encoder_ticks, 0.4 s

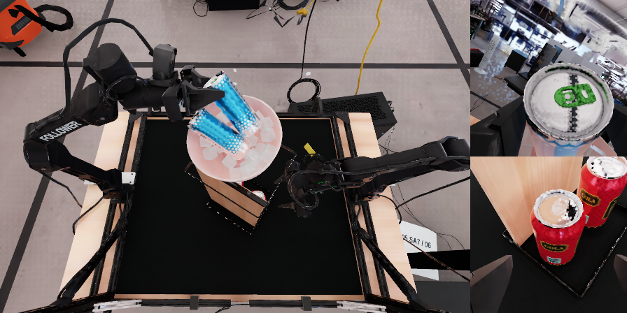R joints 6 63 35 -12 -1 0, -38 -134 148, -9 76 -64, 99 12 0, 77. L joints 14 80 100 -14 12 -32, 65 41 553, 4 -99 10, -86 2 51, 53. Camera -249 6 924, 41 1 -91, 1 -100 -1
2117,2766,2449,1906,2039,2047,77,2208,2963,3186,1887,2181,1684,53

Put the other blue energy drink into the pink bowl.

2117,2766,2449,1906,2039,2047,77,2192,2947,3148,1912,2168,1680,66
